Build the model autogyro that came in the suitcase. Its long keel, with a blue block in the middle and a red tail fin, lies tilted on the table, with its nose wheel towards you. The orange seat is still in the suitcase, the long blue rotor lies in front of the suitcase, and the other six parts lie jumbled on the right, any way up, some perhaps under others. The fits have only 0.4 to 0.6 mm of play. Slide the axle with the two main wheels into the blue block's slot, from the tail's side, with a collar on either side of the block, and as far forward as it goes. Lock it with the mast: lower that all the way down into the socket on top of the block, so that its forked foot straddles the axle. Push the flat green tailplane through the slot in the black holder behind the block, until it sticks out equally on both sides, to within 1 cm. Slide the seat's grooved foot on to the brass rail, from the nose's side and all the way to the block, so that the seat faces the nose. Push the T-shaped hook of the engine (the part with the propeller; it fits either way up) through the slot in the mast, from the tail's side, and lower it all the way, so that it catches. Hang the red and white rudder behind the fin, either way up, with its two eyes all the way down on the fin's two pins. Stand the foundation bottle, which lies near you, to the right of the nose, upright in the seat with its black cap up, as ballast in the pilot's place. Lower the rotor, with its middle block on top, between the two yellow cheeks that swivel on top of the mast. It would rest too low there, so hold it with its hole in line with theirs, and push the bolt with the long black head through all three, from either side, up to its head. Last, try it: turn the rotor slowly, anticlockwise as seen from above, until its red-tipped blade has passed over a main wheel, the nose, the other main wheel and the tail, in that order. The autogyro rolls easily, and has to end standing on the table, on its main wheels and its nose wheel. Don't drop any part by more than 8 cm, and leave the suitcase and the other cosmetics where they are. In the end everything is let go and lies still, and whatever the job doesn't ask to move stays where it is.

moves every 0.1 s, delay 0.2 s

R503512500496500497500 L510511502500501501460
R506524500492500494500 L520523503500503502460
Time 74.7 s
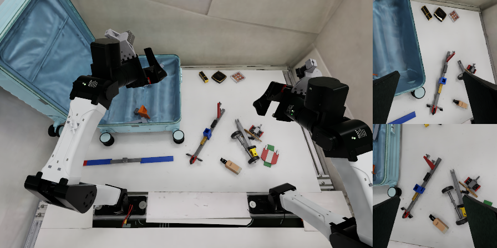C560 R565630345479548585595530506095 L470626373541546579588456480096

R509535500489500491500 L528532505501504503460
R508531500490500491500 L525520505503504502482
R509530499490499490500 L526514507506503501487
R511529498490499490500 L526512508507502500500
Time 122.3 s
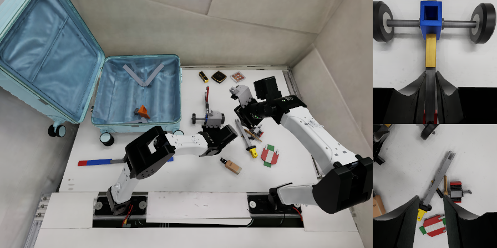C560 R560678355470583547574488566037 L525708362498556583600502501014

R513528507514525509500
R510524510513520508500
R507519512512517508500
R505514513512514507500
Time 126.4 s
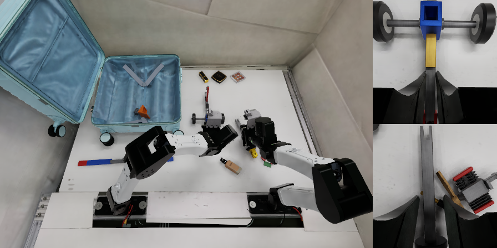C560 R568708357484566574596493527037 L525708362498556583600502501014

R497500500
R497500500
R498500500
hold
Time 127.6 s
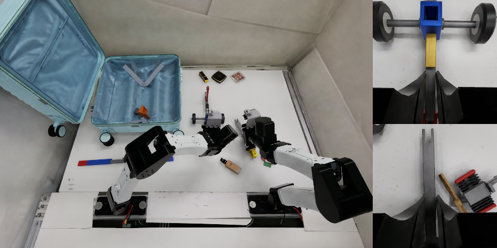C560 R567708357482565574596494529016 L525708362498556583600502501014

R500491500
R500483500
R500474500
R500463502
R499452506
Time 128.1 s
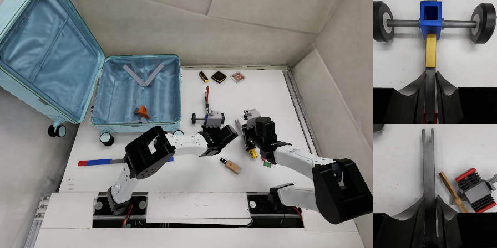C560 R567708355482567572595494529016 L525708362498556583600502501014

R499460507503500501490
R499472504
R500486501
R500490501
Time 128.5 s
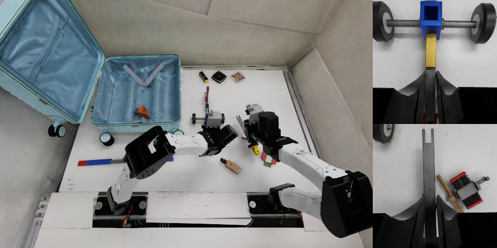C560 R567698357482565573596494529016 L525708362498556583600502501014

R499487504
R498485506504500500490
R498485507505500501490
R498486507505500501490
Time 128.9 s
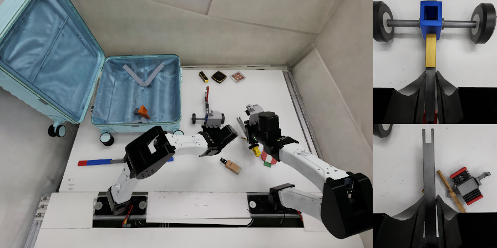C560 R567700355483568571596494529016 L525708362498556583600502501014

R500491505503501500490
R499496503
R500499502
hold
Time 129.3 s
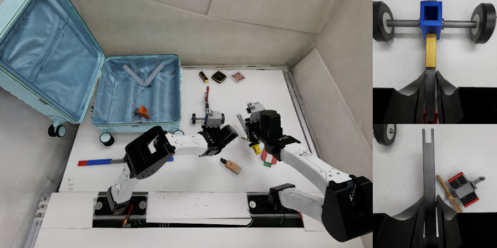C560 R567696357482565574596494529016 L524708362498556583600502501014

R501502500
R501502500
R501502500
R501502500
R501502500
hold
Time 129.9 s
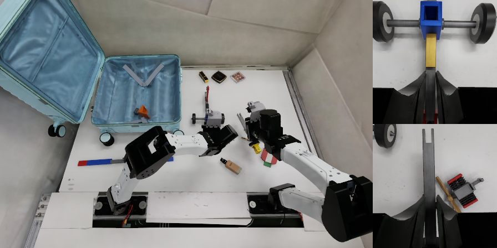C560 R567695357482565574596494528016 L524708362498556583600502501014

hold
hold
hold
hold
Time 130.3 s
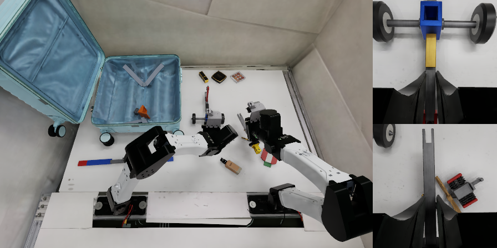C560 R567696357483565574596494528016 L524708362498556583600502501014

hold
R497494504496503506490
R494488507491505511490
R491482510487508516490
R490480508484510520490
R489484502481510521490
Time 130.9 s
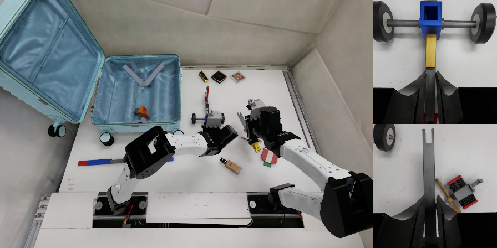C560 R567693359483567572597497526016 L524708362498556583600502501014

R489488496479510522490
R488488493478510522490
R488486492478511522490
R488484491478511522490
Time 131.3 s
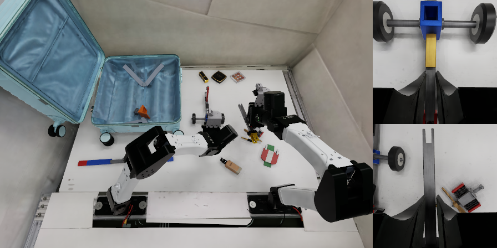C560 R565685366478572566598519512016 L524708362498556583600502501014

R488483491478511522490
R489483489477512522490
R489483489477512522490
R489481488476513523490
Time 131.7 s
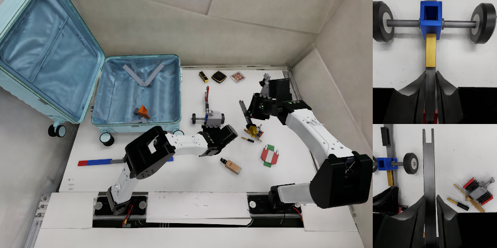C560 R564678368473577558593536497016 L524708362498556583600502501014

R489480487476513523490
R488480487476513523490
R487480486476513522490
R483483486476513522490
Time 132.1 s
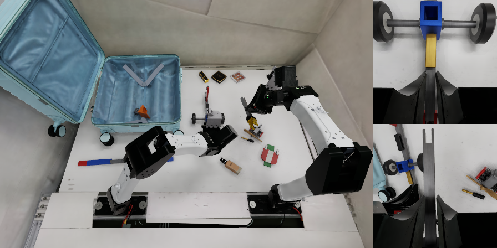C560 R564670370467580550584549478016 L524708362498556583600502501014

R480485487475513522490
R473489488475513522490
R469492489474514522490
R466494491474514521490
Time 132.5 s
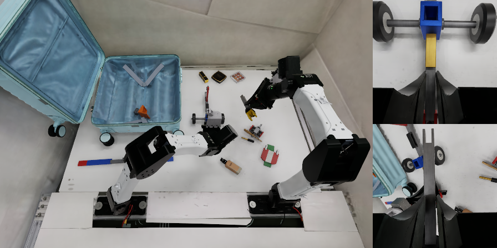C560 R561665372460582542572556459016 L524708362498556583600502501014

R464494492474515521490
R460494493474514520490
R460494492474514519490
R462494493473515518490
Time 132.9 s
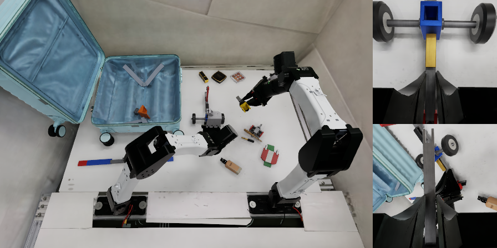C560 R554664374454582534556556439016 L524708362498556583600502501014

R463494493472515518490
R464494493471515517490
R465495492471515517490
R465496491470515516490
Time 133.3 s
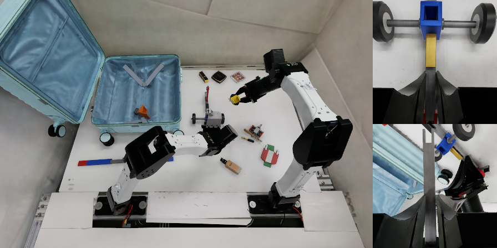C560 R546664377449582526539549422016 L524708362498556583600502501014

R465496490470515515490
R465496491469515514490
R465496491469515513490
R467498490469515512490
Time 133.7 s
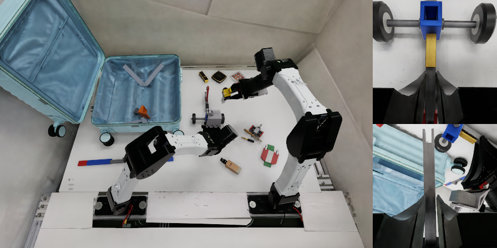C560 R539664379445581519525538411016 L524708362498556583600502501014

R468500489469515512490
R472506488471513511490
R476510487474511509490
R482508487479507508490
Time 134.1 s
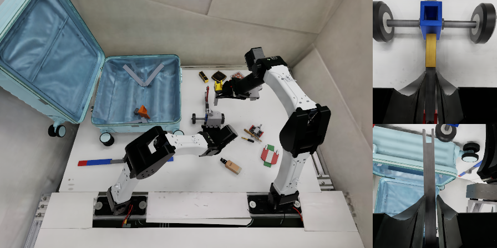C560 R531666381442580511509520403016 L524708362498556583600502501014

R486508486483505507490
R489508486487503507490
R490509485489501506490
R490511484489500506490
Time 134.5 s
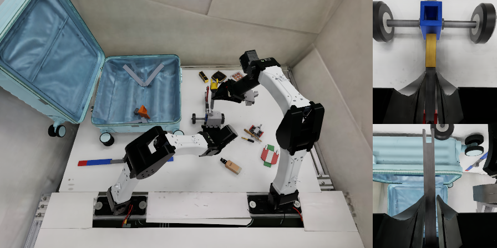C560 R528669382440580507500509400016 L524708362498556583600502501014

R490509484490499506490
R489509484490499506490
R489510483490499506490
R490508483490499506490
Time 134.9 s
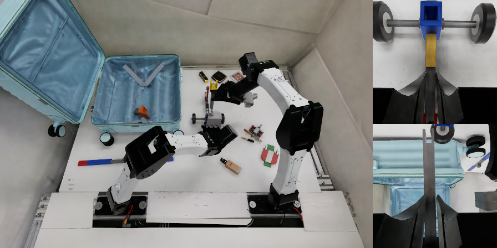C560 R528672382440580506498507400016 L524708362498556583600502501014

R490506483490499505490
R491502483491499505490
R491501483491499505490
R491502483491498505490
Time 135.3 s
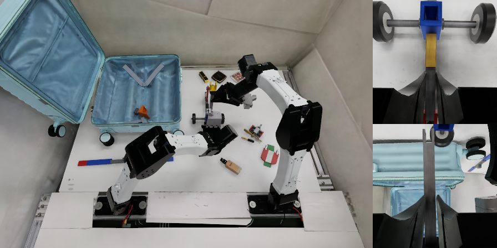C560 R528673382440580506498506400016 L524708362498556583600502501014

R492502483491498505490
R493501484491498505490
R495500487493499504490
R497499491495500502490
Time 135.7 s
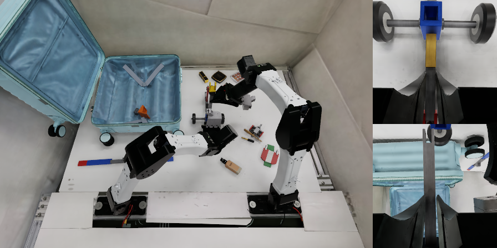C560 R527674381438578504498504400016 L524708362498556583600502501014

R499500495497500501490
R500498498
R501498500
R501498501
